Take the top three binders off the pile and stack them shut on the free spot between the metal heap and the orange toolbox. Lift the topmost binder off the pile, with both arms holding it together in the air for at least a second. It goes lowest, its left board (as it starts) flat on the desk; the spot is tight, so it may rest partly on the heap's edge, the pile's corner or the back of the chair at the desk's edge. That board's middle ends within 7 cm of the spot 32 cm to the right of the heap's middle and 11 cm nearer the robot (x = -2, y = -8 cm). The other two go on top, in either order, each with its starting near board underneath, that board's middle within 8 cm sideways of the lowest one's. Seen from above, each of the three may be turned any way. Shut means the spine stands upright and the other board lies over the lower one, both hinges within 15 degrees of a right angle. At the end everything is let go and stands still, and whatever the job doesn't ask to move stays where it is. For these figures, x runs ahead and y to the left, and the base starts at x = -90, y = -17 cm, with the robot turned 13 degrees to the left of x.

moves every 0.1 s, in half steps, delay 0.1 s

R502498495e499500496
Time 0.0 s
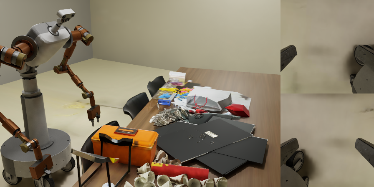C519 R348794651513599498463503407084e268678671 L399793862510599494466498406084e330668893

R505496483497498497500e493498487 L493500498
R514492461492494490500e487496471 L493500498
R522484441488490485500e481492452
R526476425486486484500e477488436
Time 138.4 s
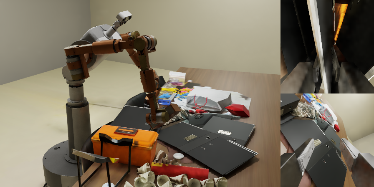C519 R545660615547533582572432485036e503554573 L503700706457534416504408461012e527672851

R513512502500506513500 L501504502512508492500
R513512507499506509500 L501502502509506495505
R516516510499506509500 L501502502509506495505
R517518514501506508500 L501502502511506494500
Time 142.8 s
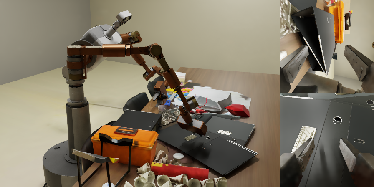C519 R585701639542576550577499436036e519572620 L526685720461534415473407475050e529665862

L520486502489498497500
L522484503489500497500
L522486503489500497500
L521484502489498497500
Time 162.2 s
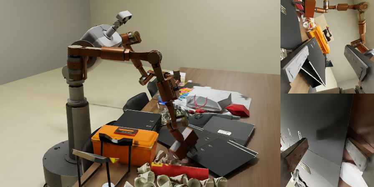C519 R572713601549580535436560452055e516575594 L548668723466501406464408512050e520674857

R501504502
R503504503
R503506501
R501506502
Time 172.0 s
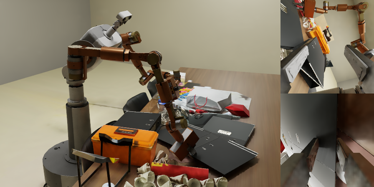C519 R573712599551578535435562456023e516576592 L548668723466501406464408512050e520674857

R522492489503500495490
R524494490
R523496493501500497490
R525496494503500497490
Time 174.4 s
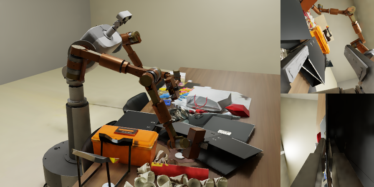C519 R592695605574530560476595482002e509595574 L548668723466501406464408512050e520674857

hold
hold
hold
R503488503506498500499
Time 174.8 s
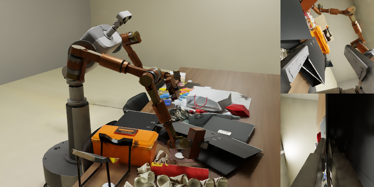C519 R592695605574530560477595481002e509595574 L548668723466501406464408512050e520674857

R508478506515498502499
R510478505520498502500
R510476505519498500499
R505486503511500501499
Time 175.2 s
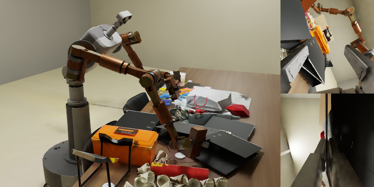C519 R593691605573525564476597490002e509597574 L548668723466501406464408512050e520674857

R506484505511500501499
R508476506517498501499
R510474505520498502499
R512476505520498502499
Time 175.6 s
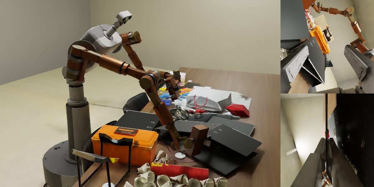C519 R594687607572519567476597499002e509598574 L548668723466501406464408512050e520674857

R508484504513500500499
R499484504509500503500
R494476506510498505499
R494470508512496505499
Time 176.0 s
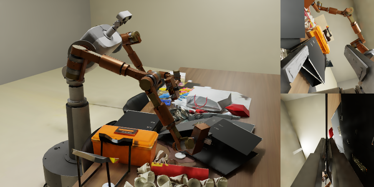C519 R595683608571514569475597506002e509599574 L548668723466501406464408512050e520674857

R494472508513496507500
R492472507511496507500
R494474506510496505500
R494474508510498505500
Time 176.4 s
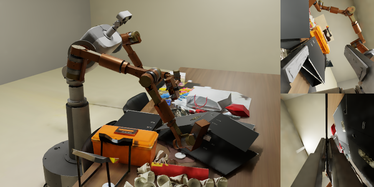C519 R594678609568512572472595511002e509595573 L548668723466501406464408512050e520674857

R492474509510498505500
R492470509511496507500
R492472507511496507500
R492472507511496507500
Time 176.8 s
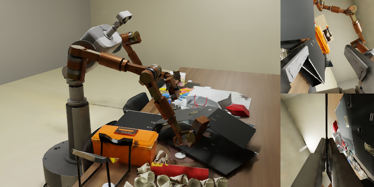C519 R592672611566510574469594515002e509591573 L548668723466501406464408512050e520674857

R492472509511496507500
R495480506508498504500
R490490507505498503500
R481492512503496501500
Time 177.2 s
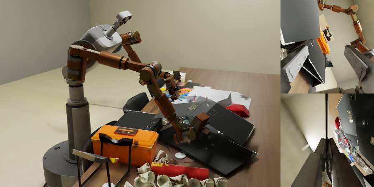C519 R591668613564508576467593518002e509588573 L548668723466501406464408512050e520674857

R478490515503494501500
R478490515503494501500
R477490514504496501500
R477490514504496501500
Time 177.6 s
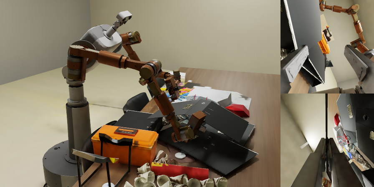C519 R586667616561507579468593516002e509585573 L548668723466501406464408512050e520674857

R483492512503496501500
R481492512502496499500
R478492515502494499500
R478492515503494501500
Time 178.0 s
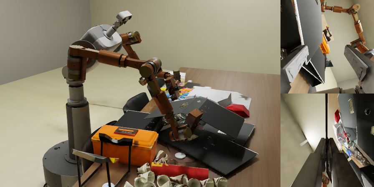C519 R581665618558506581469594515002e509583573 L548668723466501406464408512050e520674857

R478494515501496502500
R477494514501496502500
R479492513503494501500
R481492512503496501500
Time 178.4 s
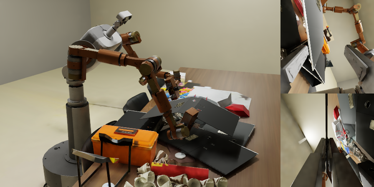C519 R576664621555507583470594513002e509581573 L548668723466501406464408512050e520674857

R488496508
R488496508503498501500
R486494509503496501500
R486494509503496501500
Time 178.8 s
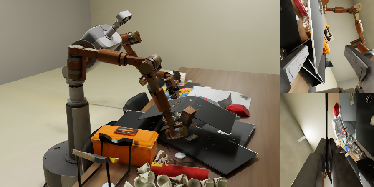C519 R573663623553506584471595511002e509580573 L548668723466501406464408512050e520674857

R488496508
R490496507503498501500
R490494507
R490496507501498502500
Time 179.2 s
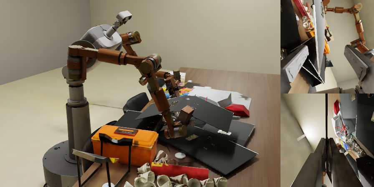C519 R571663625552506585472595511002e509579573 L548668723466501406464408512050e520674857

R491496505
R493496504503498503500
R493496504
R495496504503498503500
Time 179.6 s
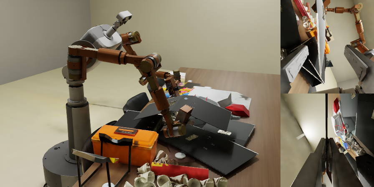C519 R569662626550506586472595510002e509578573 L548668723466501406464408512050e520674857

R495496504
R495496504
R497496503503500501500
R497498503
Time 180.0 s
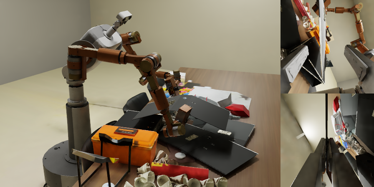C519 R568662627549506587472596509002e509578574 L548668723466501406464408512050e520674857

R496498501
R496498501503498503500
R497496503
R495498504
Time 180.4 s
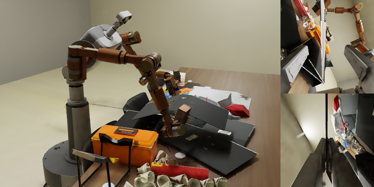C519 R567662627549506587472596509002e509578574 L548668723466501406464408512050e520674857

R495498504
R497496503501498502500
R496496501
R496498501
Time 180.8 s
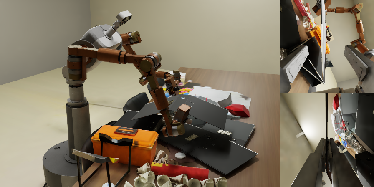C519 R566662628548506588473596508002e509577574 L548668723466501406464408512050e520674857

R496498501
R499496503
hold
hold
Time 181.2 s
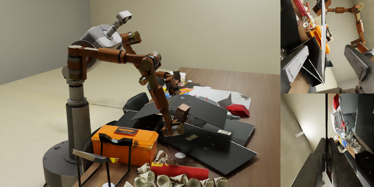C519 R565662628548506588473596508002e509577574 L548668723466501406464408512050e520674856

hold
L496502487500500500495
L493504477500498500495
L492504473
L492506473
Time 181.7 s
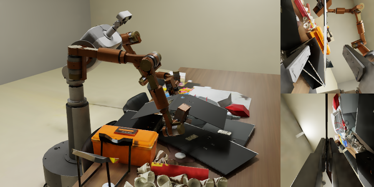C519 R565662628548506588472596509002e509577574 L547669720467501405464408512045e520675855

L492504473
L492504473
L492506473
L494504481
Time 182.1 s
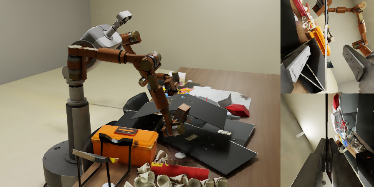C519 R565661628548506588472595509002e509577574 L545670714467500406463408512045e520676851

L493500479498500501484
L492500475500500500484
L490500474
L490500474
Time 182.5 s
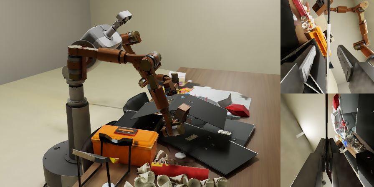C519 R565661628548506588472595509002e509577574 L544670710467500405464408512029e520677847

L492500473
L492500473
L490498474e494510475
L493498479e493508479
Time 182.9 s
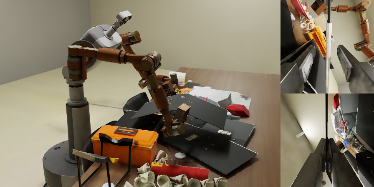C519 R565661628548506588472595509002e509577574 L542670704467501405464408512029e520678844

L496498489498500501470
L499500498500500500470
L500502500500500500491
hold
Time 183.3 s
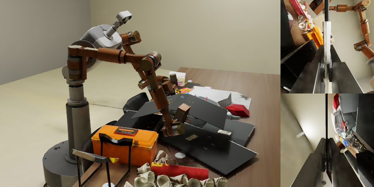C519 R565661628548506588471595509002e509577574 L541669702467500406463408513002e520679841

hold
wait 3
R496494499495500485500 L498494501501500504498
R494488500490500469500 L494490502502500508498
R494486500487500464500 L492488500504500511499
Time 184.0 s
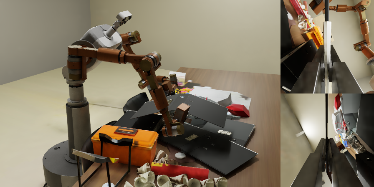C519 R565660628548504588478597508002e508577573 L540669702467500406465407513002e520679841

R492486500487500464500 L492488500503500510499
R492484500486500462499 L492488500502500508499
R492484500486500462499 L494490502503500510499
R492484500486500462500 L494490502503500510499
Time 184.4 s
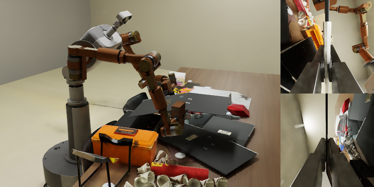C519 R564656628549499587504600499002e507576572 L538668702467501406472404509002e520679843

R492484500486502462500 L492490500503500510499
R490484501486502462500 L492490500502500508499
R488484502486500462500 L494492500502500508499
R488484502486500462500 L494490500503500510499
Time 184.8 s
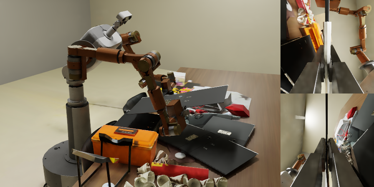C519 R562653629548494588531595490002e507576570 L537667703467501406479403506002e521678845

R488484502487500464500 L492490500503500510499
R486484502487500464500 L492490502502500508499
R484484503486502462500 L494490502502500508499
R484486503486502462499 L494490500503500510499
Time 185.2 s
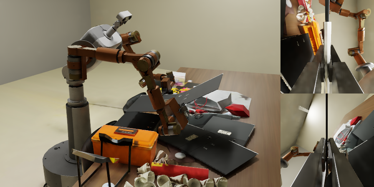C519 R559649630546490588554582481002e506575569 L536665703467501406485401504002e522677846

R484486503486500462499 L494490500503500510499
R482488504486500462500 L494490500502502508499
R482488504487502464500 L494490500500502508499
R482488504487500464500 L494490500501500510499
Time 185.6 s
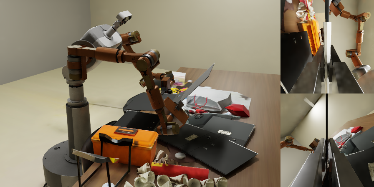C519 R556646630543486589574562474002e505574568 L535664703467501406492400501002e523676847

R480488504487500464499 L492490500503500510499
R481488506487500464499 L494490502502500508499
R481490506487500464500e502494506 L494490502502500508499
R478492505487500464500 L494490500503500510499
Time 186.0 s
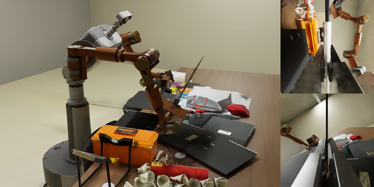C519 R552643632539484591587538469002e504573567 L533662703467501406499400499002e523676848

R478492505487500464500 L494490500503500510499
R478492505487500464500 L494490500503502510499
R479494507487500464500 L494490502502502508499
R479494507489500464500 L494490502502500506499
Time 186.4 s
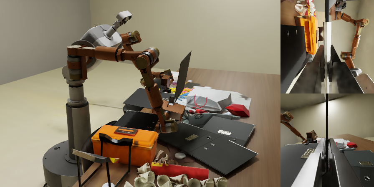C519 R547641633535483592594510466002e504572568 L533660703467501406507400497002e524675848

R478494505489500464500 L496492499502500506499
R478496505487500466500 L496494499
R479496507487500466500 L496494499499500504499
R481496506487500464500 L496494501
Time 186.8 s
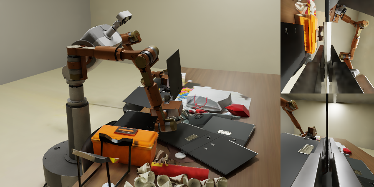C519 R543640635530483594593482467002e504570567 L532659703467501406510401495002e525674849

R481498506487500464500 L496496501501502502499
R481498506487500464500 L498496501
R481500506487500464500
R481500506489500466500
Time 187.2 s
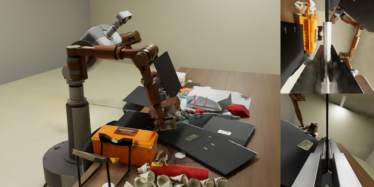C519 R539640636526485595584455470002e503568567 L532659703467501406511401495002e525674849

R481500506489500466500
R481502506487500464500
R481502506487500464500
R482502504487500464500
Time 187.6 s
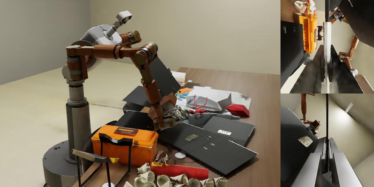C519 R535640638523487597569432475002e502567566 L532659704467501406511401495002e525674849

R482504504487500466500
R483506505487500466500e502492506
R485506505488500468500e502492506
R490504503493498479500
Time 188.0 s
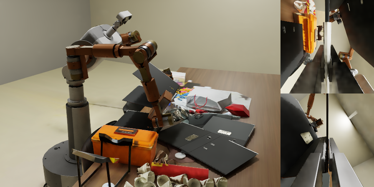C519 R532640639520491598549415482002e502565566 L532658703467501406511401495002e525674849

R492504502494500481500
R489506504490500476499
R488506502490500476499
R490504501493500477500
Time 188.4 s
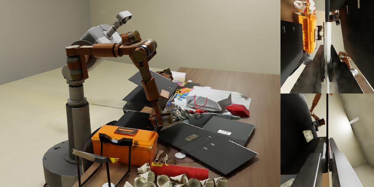C519 R530641639518493598534407487002e501564566 L532658703467501406512401495002e525674849

R492504502494500481500
R492506502492500482500
R492506502493500483500
R496502499497500490500
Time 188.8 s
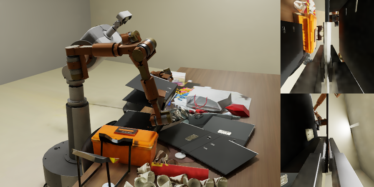C519 R528642640517496598521403492002e501563565 L532658703467500406512401495002e525674849

R496504499497500490500
R496506501496500487500
R496504501496500487500
R496504499494500487500
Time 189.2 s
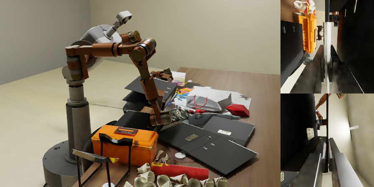C519 R527643640517497598514401495002e500562565 L532658703467501406511401495002e525674849

R494504500494500487499
R496504501496500487499
R496504501496500489500
R496504499496500489500 Le492506496
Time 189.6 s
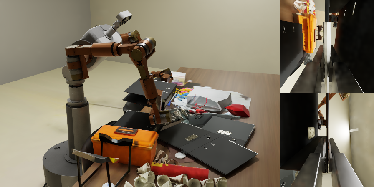C519 R527644641517499599505400498002e500562564 L532658703467500406511401495002e525674849

R496504499496500487500 Le492506496
R496506499494500487500
R496504501494500487499
R494504502496500489499
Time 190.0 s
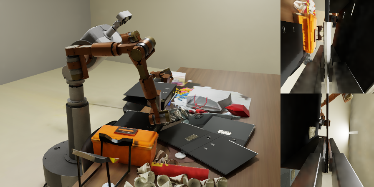C519 R526644641517500599497400501002e499561564 L532658703467501406511401495002e525675848

R496504499497498490500
R497502499498500494500
hold
hold
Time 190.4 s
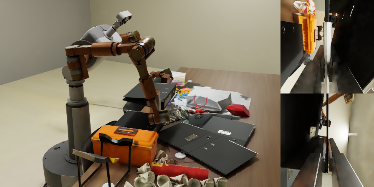C519 R525645641517501599493400502002e499561563 L532658703467501406511401495002e525675848

hold
hold
R498502501
R496502501
R494500502
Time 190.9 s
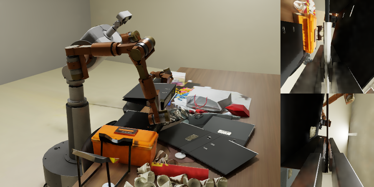C519 R525645641517501599492400503002e499561563 L532658703467501406511401495002e525675848

R494500502
R494500502
R494500502
R496500501
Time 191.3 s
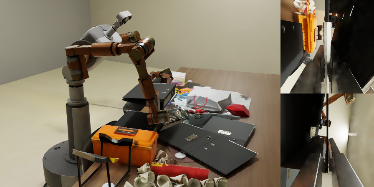C519 R524645641518501598492400503002e499561563 L531658704466501406511401495002e525675848

R494500502
R494500500
R494500500
R494502502
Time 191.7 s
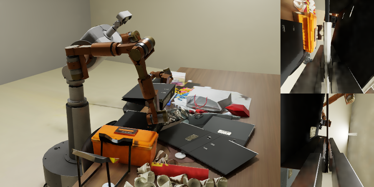C519 R524645641518501598492400503002e498561563 L531658704466501406511401495002e524675849

R496500501
hold
hold
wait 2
R498498501500498500535
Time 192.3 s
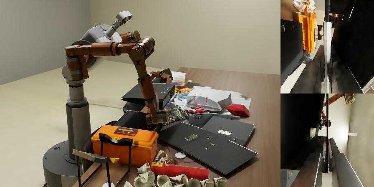C519 R523645642518501598491400503002e498561563 L531658704466501406511401495002e524675849

R498496501500498500535
R500496500500500500519
R502496499
R500498487
